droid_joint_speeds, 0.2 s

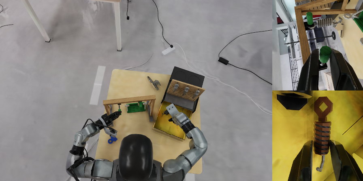R joints -67 -58 56 9 68 70 -8, 318 -232 28, 32 -14 -94, 49 -82 29, 21. L joints -8 55 16 -26 25 -38 -33, 269 107 207, 63 -75 -22, -3 26 -97, 14. Camera 9 22 1073, 42 1 -91, 7 -100 2

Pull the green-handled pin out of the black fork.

[0.01, 0.02, 0.03, 0.06, -0.05, -0.06, 0.05, 1.00, 0.00, 0.00, 0.00, 0.00, 0.00, 0.00, 0.00, 1.00]
